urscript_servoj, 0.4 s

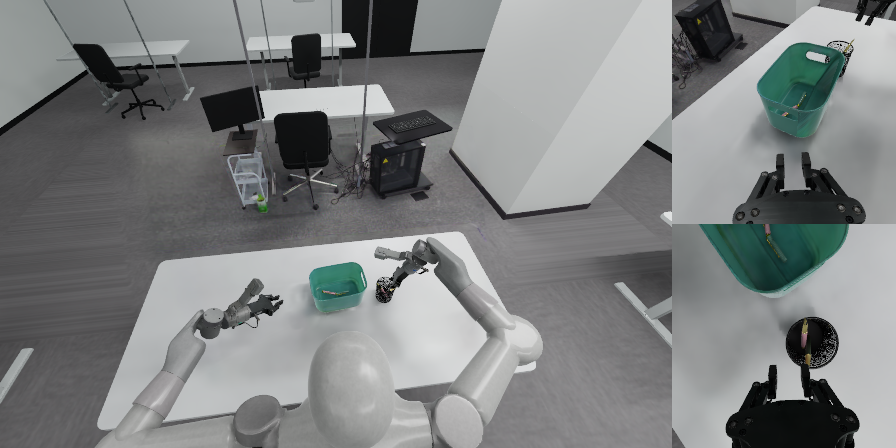R joints 94 49 -91 -79 32 49 70, 510 -201 202, 11 32 -94, 93 -36 -1, 26. L joints -53 93 63 -111 -72 15 -34, 429 259 233, 55 -67 -50, -77 -64 0, 19. Camera -74 37 1202, 68 -1 -73, -3 -100 -1
servoj([1.6470, 0.8479, -1.5917, -1.3814, 0.5562, 0.8551, 1.2190]) # right
rq_move(161) # right
servoj([-0.9193, 1.6178, 1.0999, -1.9376, -1.2526, 0.2603, -0.5874]) # left
rq_move(185) # left

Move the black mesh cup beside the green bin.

halt
